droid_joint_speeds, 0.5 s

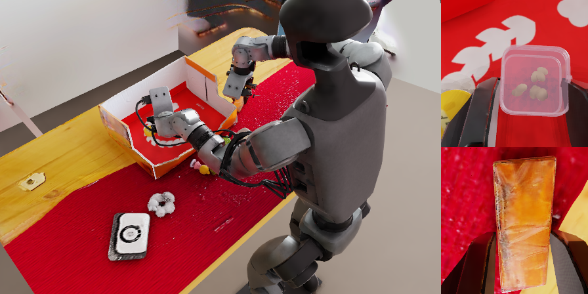R joints -82 -28 72 49 -6 -1 72, 340 -94 14, -2 7 -100, 90 44 1, 27. L joints -48 7 14 16 30 50 -46, 405 131 30, 67 -33 -67, -44 -90 1, 33. Camera -285 519 860, 48 -41 -77, -66 -75 0

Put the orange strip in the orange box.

[-0.06, -0.41, -0.20, -0.67, 0.25, 0.29, 0.28, 1.00, -0.02, 0.00, 0.00, 0.10, -0.01, -0.07, 0.04, 0.41]
